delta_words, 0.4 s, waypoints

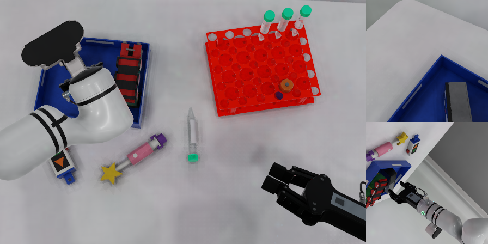R 123 616 94, -88 10 47, -40 -68 -61, 29. L -198 853 329, -27 87 42, 85 1 53, 50. Camera 932, 0 96 27, 100 0 0

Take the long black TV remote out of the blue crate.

R right 0 open 1 L left 11 down 49 away 23 cw 1 close 1
